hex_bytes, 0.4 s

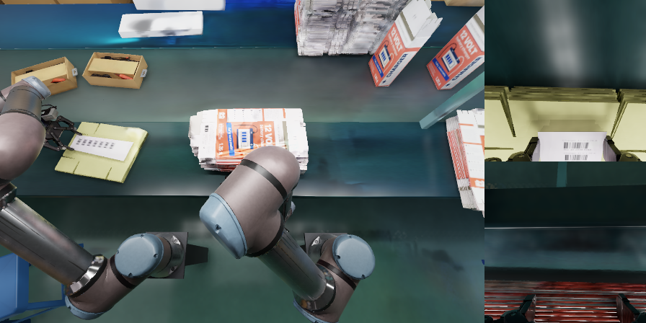R 1 870 322, 3 46 89, -100 1 3, 87. L -732 862 458, 56 82 -11, 19 0 98, 70. Camera 907, -1 92 39, 100 1 0

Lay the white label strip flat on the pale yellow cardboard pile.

83280180E80080080000B8217FD813800800800A68
